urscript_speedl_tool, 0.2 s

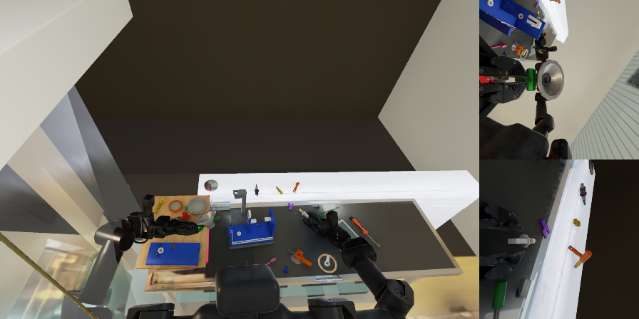R 392 1161 665, -44 46 77, 87 1 50, 35. L -157 870 439, 99 -5 -10, -11 -51 -85, 8. Camera 1179, 1 73 68, 100 -2 0

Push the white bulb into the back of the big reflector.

speedl(in_tool([-0.001, 0.001, 0.002, 0.00, 0.00, 0.00]), a=5) # right
rq_move(255) # right
speedl(in_tool([0.000, 0.000, 0.000, 0.00, 0.00, 0.00]), a=5) # left
rq_move(255) # left
